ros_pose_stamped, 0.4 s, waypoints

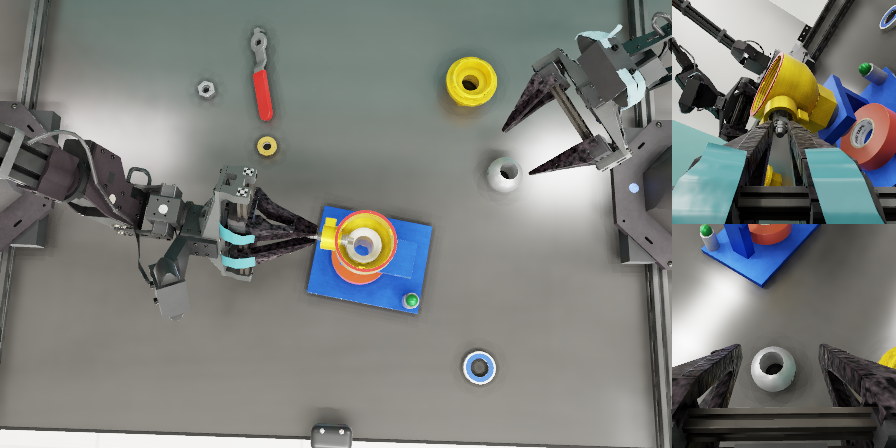R 40 -235 91, -43 71 -55, 88 46 -8, 61. L -86 33 136, -12 -99 -1, -50 7 -86, 11. Camera -194 5 811, 18 -1 -98, 3 -100 1
right_pose: {position: {x: 0.0403, y: -0.2347, z: 0.0913}, orientation: {x: -0.472, y: -0.745, z: -0.213, w: 0.421}}
right_gripper: {position: 0.0609}
left_pose: {position: {x: -0.0862, y: 0.0333, z: 0.1357}, orientation: {x: 0.142, y: -0.697, z: 0.666, w: 0.224}}
left_gripper: {position: 0.0108}

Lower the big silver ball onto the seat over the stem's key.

right_pose: {position: {x: 0.0387, y: -0.2507, z: 0.0793}, orientation: {x: -0.456, y: -0.737, z: -0.200, w: 0.458}}
right_gripper: {position: 0.0618}
left_pose: {position: {x: -0.0863, y: 0.0373, z: 0.1337}, orientation: {x: 0.124, y: -0.702, z: 0.671, w: 0.205}}
left_gripper: {position: 0.0000}
